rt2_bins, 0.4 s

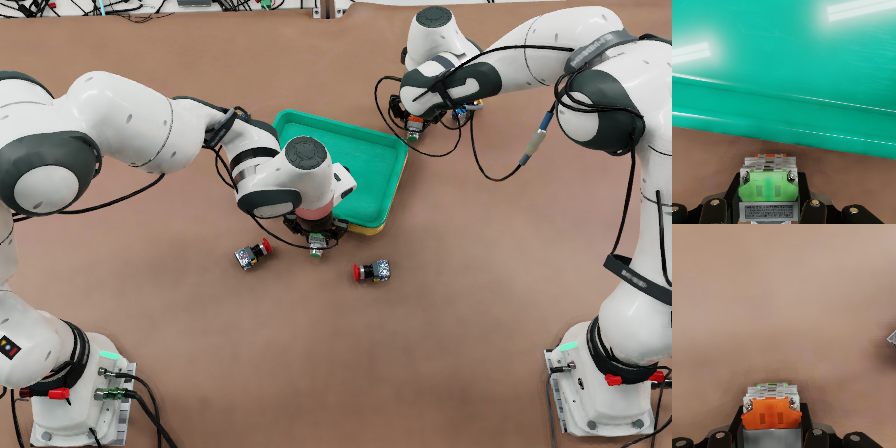R 575 -204 20, 0 -1 -100, -23 -97 0, 40. L 271 37 27, 0 -1 -100, -19 -98 1, 40. Camera -242 -20 1168, 43 1 -90, -2 -100 -2

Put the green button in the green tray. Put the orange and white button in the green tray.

0 116 141 194 128 128 125 254 164 142 193 128 127 119 254
